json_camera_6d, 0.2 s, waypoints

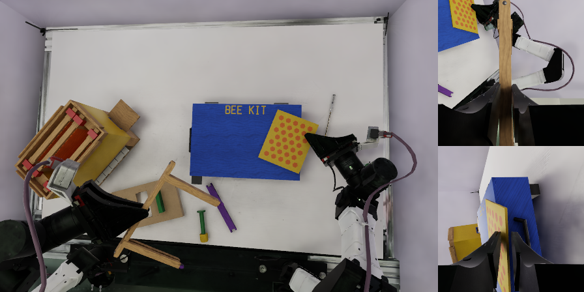R 258 -24 780, -41 -81 41, 44 21 87, 13. L -152 120 542, 89 -43 16, 27 22 -94, 14. Camera 896, -13 -5 -99
{"right": {"position": [0.258, -0.024, 0.780], "rotation": [0.799, -0.538, -0.268, 0.438, 0.215, 0.873], "gripper": 0.013}, "left": {"position": [-0.152, 0.120, 0.542], "rotation": [-0.364, -0.876, -0.317, 0.274, 0.224, -0.935], "gripper": 0.014}}

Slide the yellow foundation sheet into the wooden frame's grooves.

{"right": {"position": [0.256, -0.027, 0.763], "rotation": [0.794, -0.537, -0.286, 0.447, 0.197, 0.873], "gripper": 0.000}, "left": {"position": [-0.152, 0.120, 0.542], "rotation": [-0.363, -0.876, -0.317, 0.274, 0.225, -0.935], "gripper": 0.000}}
